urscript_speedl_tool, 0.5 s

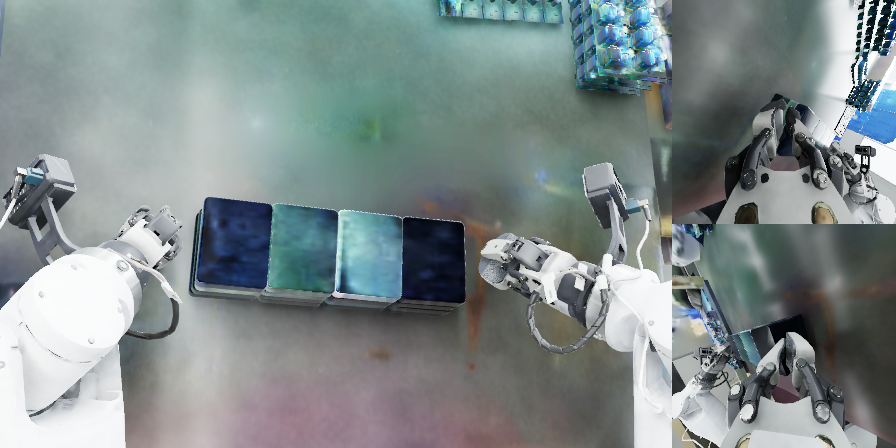R 345 776 225, -47 72 51, 67 67 -32, 0. L -8 780 234, 32 72 62, 56 -67 49, 0. Camera 860, 20 93 29, 98 -21 0

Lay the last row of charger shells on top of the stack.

speedl(in_tool([0.031, -0.011, -0.100, 0.02, -0.01, 0.00]), a=5) # right
rq_move(145) # right
speedl(in_tool([0.041, 0.014, -0.097, -0.02, -0.01, 0.00]), a=5) # left
rq_move(144) # left
